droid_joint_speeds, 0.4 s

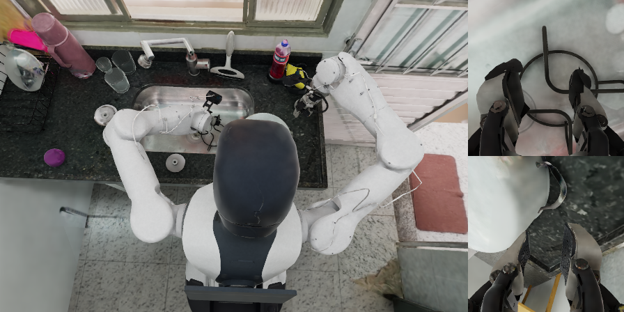R joints 42 -51 -36 -78 43 -5 85, 438 -216 145, -16 26 -95, 54 -79 -30, 31. L joints 164 62 -135 -90 -31 21 -15, 510 141 -94, 43 -20 -88, -41 -91 1, 43. Camera -34 24 1074, 29 1 -96, 4 -100 0

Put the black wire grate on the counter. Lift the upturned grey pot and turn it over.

[-0.21, -0.06, -0.26, -0.07, -0.06, -0.08, -0.44, 0.75, 0.24, 0.36, 0.16, 0.52, -0.20, -0.21, 0.15, 0.70]
